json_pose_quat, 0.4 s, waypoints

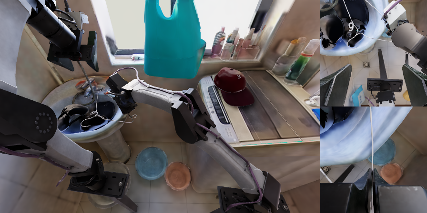R 335 260 505, 44 43 -79, 70 -71 0, 3. L 273 331 801, 54 4 -84, 4 -100 -2, 87. Camera -107 5 1034, 68 11 -73, 13 -99 -3
{"right": {"position": [0.335, 0.260, 0.505], "rotation": [0.123, -0.875, -0.360, -0.299], "gripper": 0.003}, "left": {"position": [0.273, 0.331, 0.801], "rotation": [0.015, -0.959, -0.019, -0.283], "gripper": 0.087}}

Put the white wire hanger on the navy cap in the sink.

{"right": {"position": [0.342, 0.267, 0.502], "rotation": [0.118, -0.873, -0.348, -0.322], "gripper": 0.000}, "left": {"rotation": [0.015, -0.959, -0.019, -0.284]}}
